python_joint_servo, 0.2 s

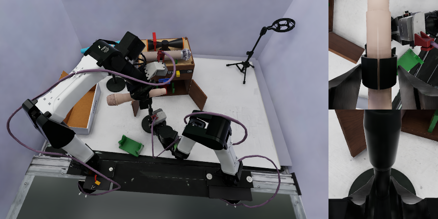R joints 68 120 34 78 35 4, 251 63 55, 84 54 -10, 54 -84 1, 17. L joints -36 88 102 -76 18 28, 241 86 276, 18 -50 -84, -93 -36 2, 46. Camera -188 -13 849, 53 2 -85, 7 -100 2
right.servo_j([1.185, 2.093, 0.592, 1.370, 0.617, 0.062])
right.gripper.move(0.017)
left.servo_j([-0.625, 1.538, 1.782, -1.318, 0.308, 0.488])
left.gripper.move(0.046)

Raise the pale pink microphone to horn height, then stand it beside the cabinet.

right.servo_j([1.183, 2.099, 0.568, 1.289, 0.628, 0.073])
right.gripper.move(0.000)
left.servo_j([-0.620, 1.506, 1.778, -1.290, 0.312, 0.490])
left.gripper.move(0.000)
